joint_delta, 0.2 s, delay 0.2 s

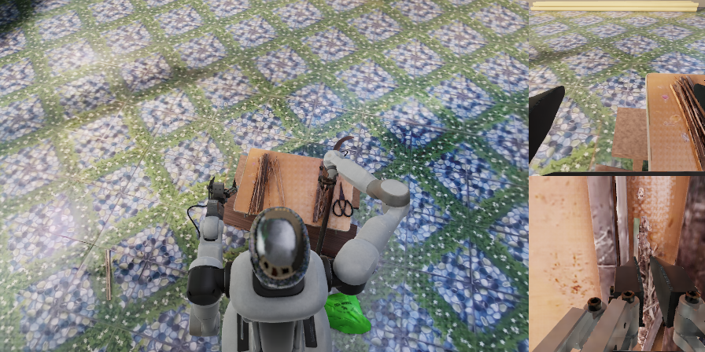R joints 11 49 -71 65 149 -41 51, 538 -295 25, 0 1 -100, -29 -96 0, 13. L joints 76 -80 -31 -116 -5 23 6, 539 212 210, 96 -14 -25, -15 -99 -1, 98. Camera -176 27 1479, 49 0 -87, -5 -100 -2

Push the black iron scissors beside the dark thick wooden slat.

R558446474577534490530514
